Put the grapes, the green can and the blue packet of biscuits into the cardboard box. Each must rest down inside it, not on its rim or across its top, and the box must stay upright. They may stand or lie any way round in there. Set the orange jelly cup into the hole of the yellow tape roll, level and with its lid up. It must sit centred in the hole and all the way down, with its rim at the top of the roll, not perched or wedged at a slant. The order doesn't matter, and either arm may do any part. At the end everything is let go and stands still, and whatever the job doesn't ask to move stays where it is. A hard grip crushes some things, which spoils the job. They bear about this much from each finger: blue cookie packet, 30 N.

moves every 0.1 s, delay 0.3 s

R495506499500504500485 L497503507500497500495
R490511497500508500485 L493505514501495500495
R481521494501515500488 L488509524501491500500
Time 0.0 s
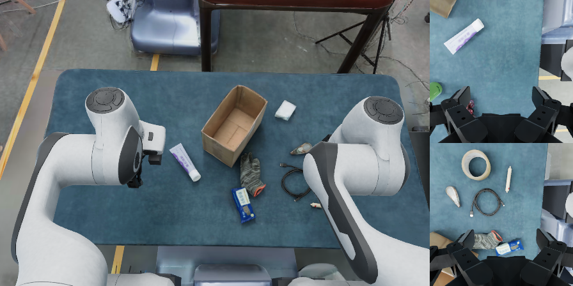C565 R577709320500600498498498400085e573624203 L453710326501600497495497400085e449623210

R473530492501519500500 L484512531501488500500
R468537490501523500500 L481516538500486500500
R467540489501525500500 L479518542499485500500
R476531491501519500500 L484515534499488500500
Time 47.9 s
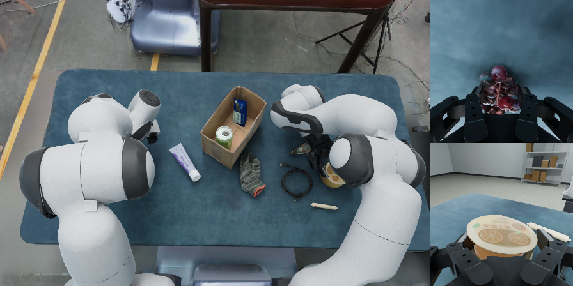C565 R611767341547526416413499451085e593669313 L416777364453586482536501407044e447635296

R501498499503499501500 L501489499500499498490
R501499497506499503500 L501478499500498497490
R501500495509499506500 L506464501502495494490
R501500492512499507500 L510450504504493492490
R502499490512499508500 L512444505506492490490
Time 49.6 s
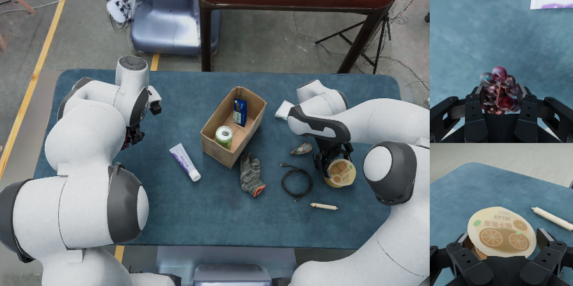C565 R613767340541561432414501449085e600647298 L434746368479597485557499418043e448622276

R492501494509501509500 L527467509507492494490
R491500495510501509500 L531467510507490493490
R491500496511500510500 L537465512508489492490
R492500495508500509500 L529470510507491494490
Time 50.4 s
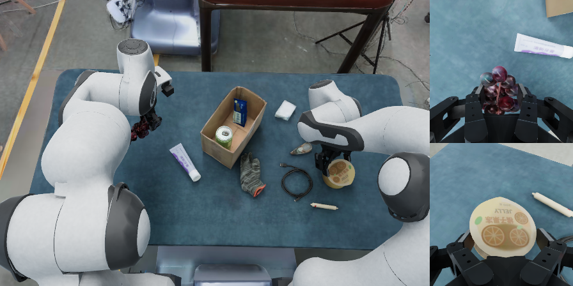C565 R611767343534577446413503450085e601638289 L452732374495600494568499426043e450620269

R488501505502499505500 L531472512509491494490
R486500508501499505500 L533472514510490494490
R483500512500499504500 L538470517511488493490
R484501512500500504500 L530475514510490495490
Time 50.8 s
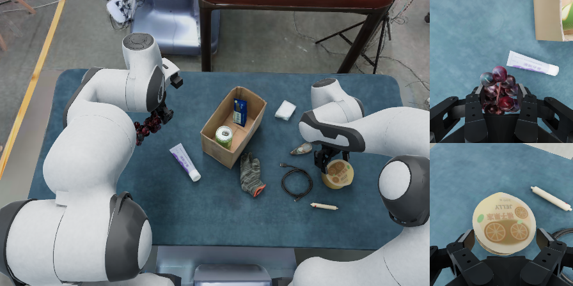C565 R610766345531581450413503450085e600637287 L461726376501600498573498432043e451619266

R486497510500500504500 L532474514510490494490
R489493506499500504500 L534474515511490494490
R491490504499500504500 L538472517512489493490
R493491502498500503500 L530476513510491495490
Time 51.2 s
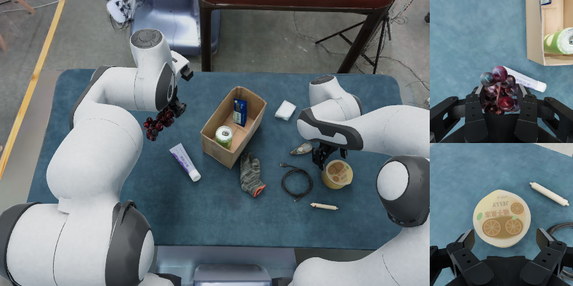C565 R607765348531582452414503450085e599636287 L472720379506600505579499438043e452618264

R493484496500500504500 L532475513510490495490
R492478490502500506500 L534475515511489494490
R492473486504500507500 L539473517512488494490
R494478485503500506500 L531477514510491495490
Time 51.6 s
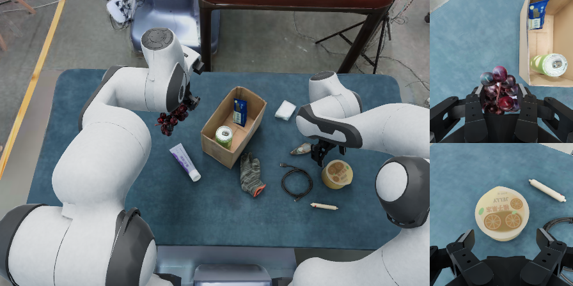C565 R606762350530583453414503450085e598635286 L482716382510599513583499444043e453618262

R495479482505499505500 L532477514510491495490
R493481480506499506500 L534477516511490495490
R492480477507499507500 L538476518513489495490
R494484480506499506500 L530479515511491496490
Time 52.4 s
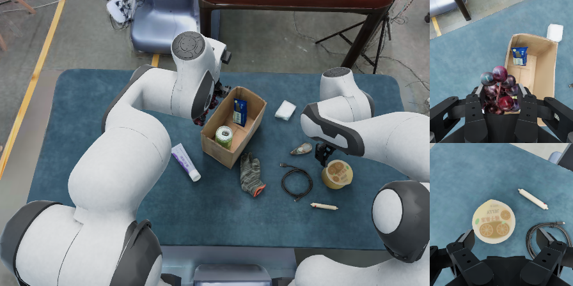C565 R604748344524588460413502450085e589624271 L504708387515594531591499458043e456618261

R496497491503499503500 L534489521510492497490
R496501494502499503500 L536490523510492497490
R496504496502499504500 L534491523510493496490
R496506498502500504500 L537495522507495496490
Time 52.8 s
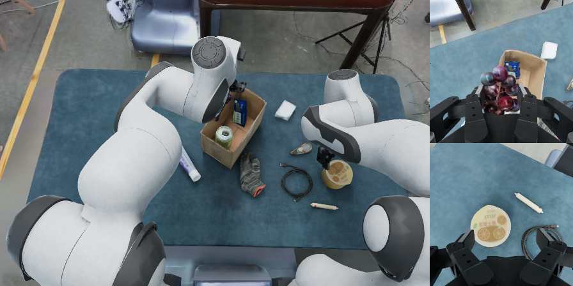C565 R603744341524590463413502450085e583621266 L514705390514591539594500466043e458619263

R497505498501500504500 L537500522505497497490
R498504498501500503500 L530510521504498498490
R498502499 L524518519504498498490
L515529516503498498490
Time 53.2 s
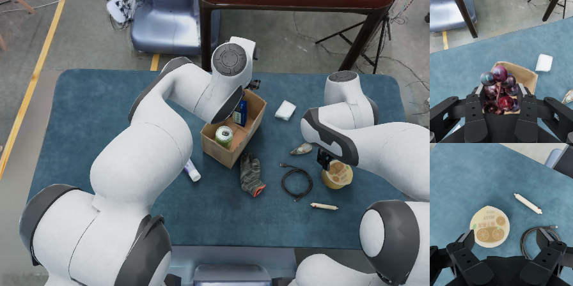C565 R602745341522590464413501450085e582620264 L524706393513589545596501470043e460620267

L509535514503499498490
L505539513503499498490
L502540511504499497490
L502534508504499497490
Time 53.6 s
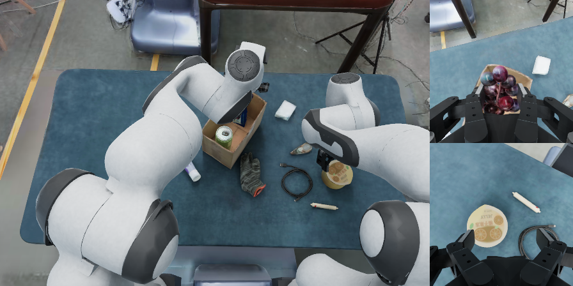C565 R602746340521591464413500450085e582620264 L529715395512589545596501471043e462623274

L502534505503499497490
L502532504503499498490
L502525504504499498490
L502522503504499497490
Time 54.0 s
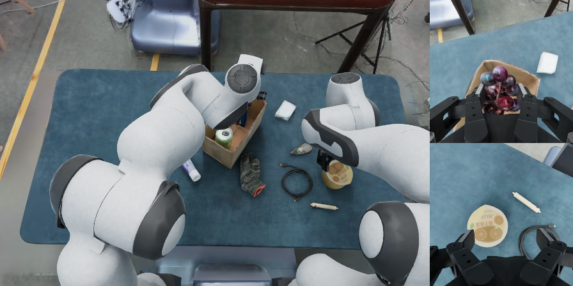C565 R602745340521591465413500450085e582620264 L529729396513589545596501471043e464626281

L501518502503499497490
L501515502503499497490
L501509502503500497490
L501506502503500497490
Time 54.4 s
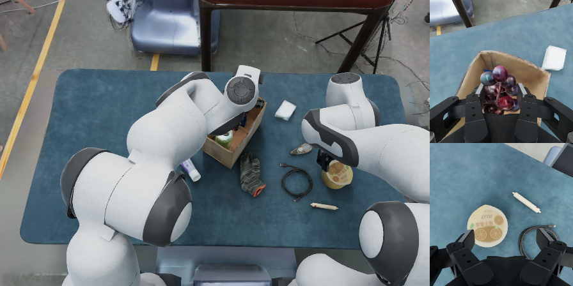C565 R602745340521591465413500450085e582620264 L529739396512588545596501471043e466629285

L501503502503500497490
L501502502503499497490
L502502502503499497490
L502503502503499497490
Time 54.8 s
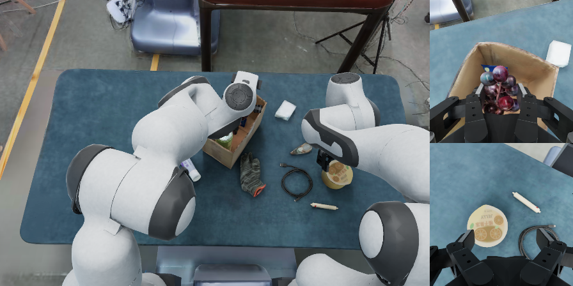C565 R602745340521591465413500450085e582620264 L528744395512589545596501471042e467631287

L502503502503500497490
L502502502503500497490
L502499503503500497490
L502496503503499497490
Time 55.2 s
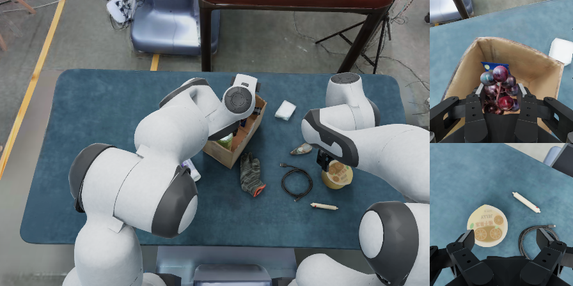C565 R602745340521591465413500450085e582620264 L528747395512588545596501472042e468631288

L503493503503499497490
L503492503503500497490
L503492503503500497490
L502492504503500497490
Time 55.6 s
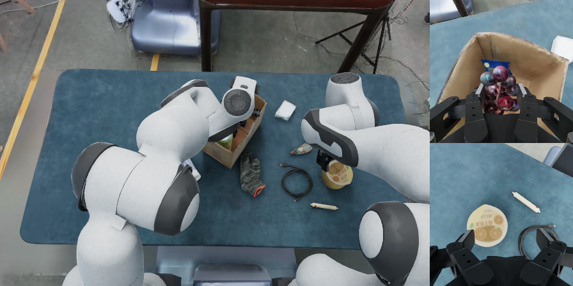C565 R602745340521591465414500450085e581620264 L527748394512588545596501472042e468632289

L501494503502499498490
L500495501
L500497500
L500497499
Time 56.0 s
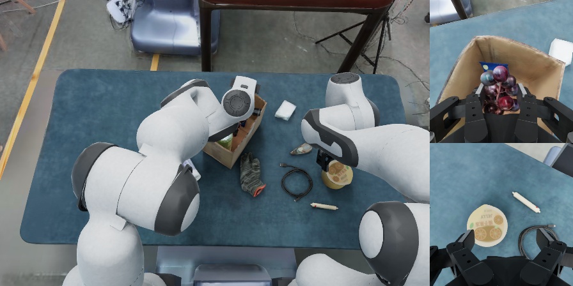C565 R602745340521591465414500450085e581620264 L528747395514587547596500472042e468632289

L500498499
L500498499
L499498499
L499498500
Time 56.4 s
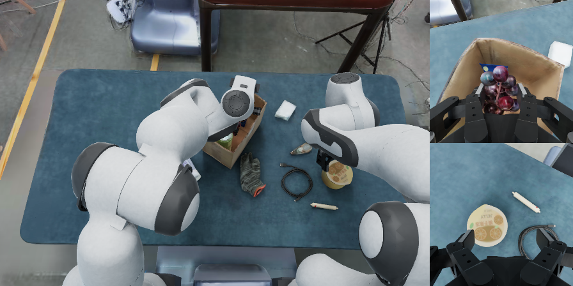C565 R602745340521591465414500450085e582620264 L529747395514587547596499472042e468632289

L499498500
hold
hold
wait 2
L499501499
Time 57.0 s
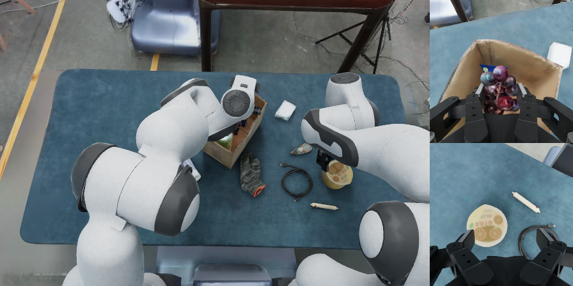C565 R602746340521591464413500450085e582620264 L529746396514587548596499472042e468632289

L499501499
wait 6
L500500500500501500520
L500500500500501500520
L500500500500501500520
L500500500500501500514
L500500500500501500505
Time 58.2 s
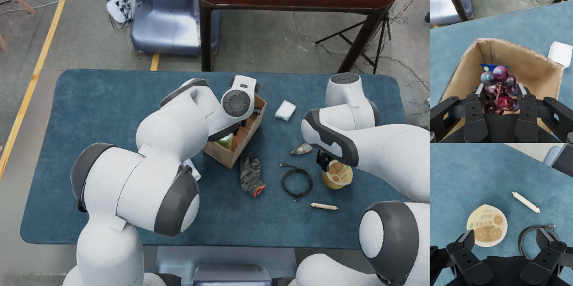C565 R602746340521591464413500450085e582620264 L528746395514587547596500472048e468632288

hold
hold
hold
hold
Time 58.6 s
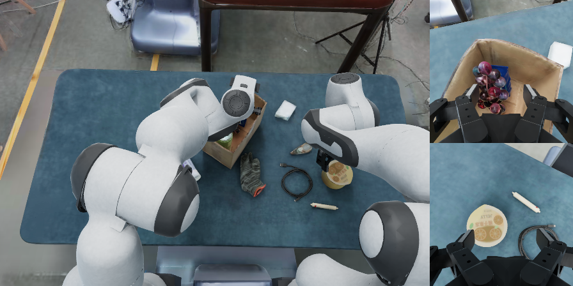C565 R602746340521591464413500450085e582620264 L528746395514587547596500472062e468632288

hold
hold
hold
L501489500
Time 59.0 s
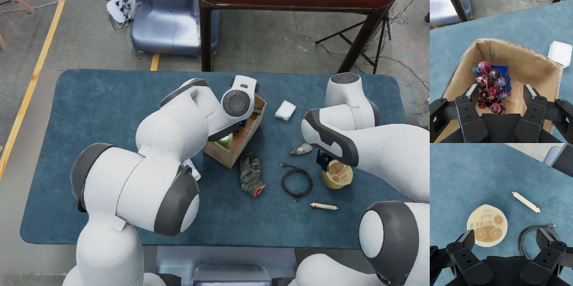C565 R602746340521591465413500450085e582620264 L528746395514587547596500471062e468632288

L501477500
L499463497498499501500
L496453494496499502500
L491449480492499503500
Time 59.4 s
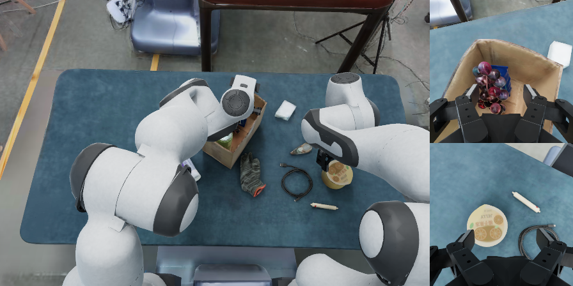C565 R602745340521591465413500450085e582620264 L529745395515587547596499471062e467631287

L486448468489500504500
L479452452486500505500
L475456441484500505500
L476467446486500504500
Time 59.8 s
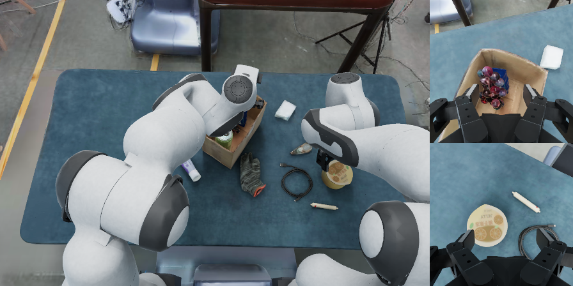C565 R602746340521591465413500450085e582620264 L527731392513590541596499472062e463626279

L480476457490500503500
L485485469493500502500
L489492478495500501500
L492495485496499501500
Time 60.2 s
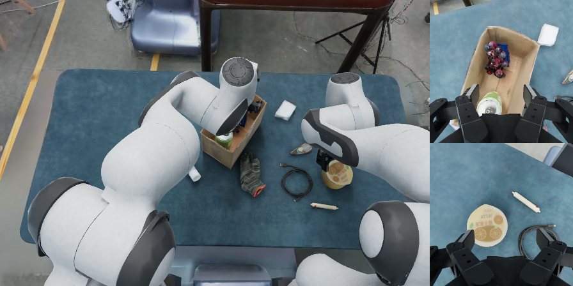C565 R602746340521591464413500450085e582620264 L521719377508596528596500471062e460620266

L494496489497499500500
L495495491497499500500
L495494492
L495494492497499500500
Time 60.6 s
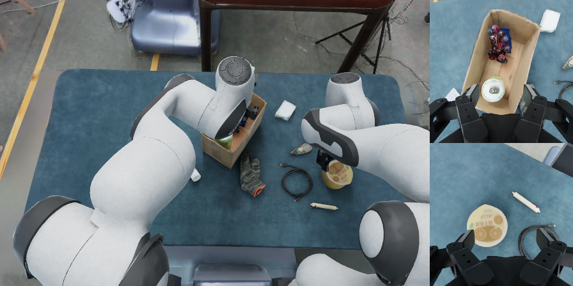C565 R602745340521591464413500450085e582620264 L518717371506597523596501471062e459618260

L495493492
L497494494
L498495497
L499496499
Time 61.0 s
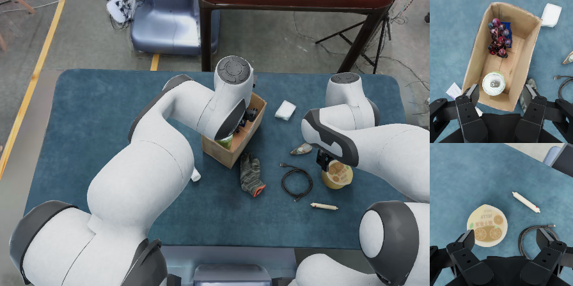C565 R602745340521591464413500450085e582620264 L517717369506598520596500471062e458618258

L499497500
L499498500
L499498500
L499498501
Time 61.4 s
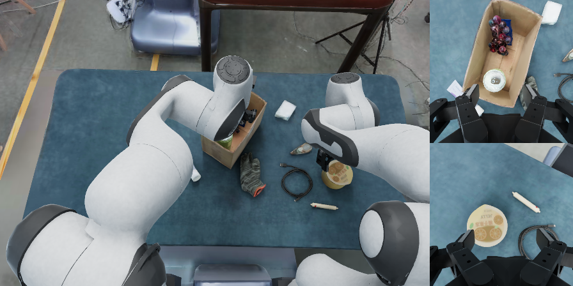C565 R602745340521591464413500450085e582620264 L516716368506598520596500471062e458617257

hold
hold
hold
hold
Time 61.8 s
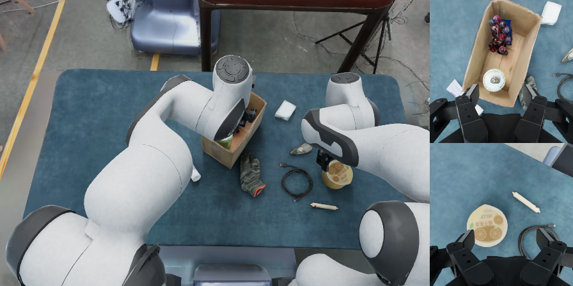C565 R602745340521591464413500450085e582620264 L516716368506598520596500472062e458617257

hold
hold
hold
hold
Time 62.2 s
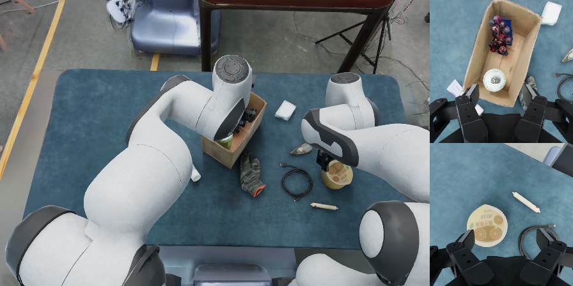C565 R602745340521591464413500450085e582620264 L516715368506598520596500472062e458617256

hold
hold
hold
hold
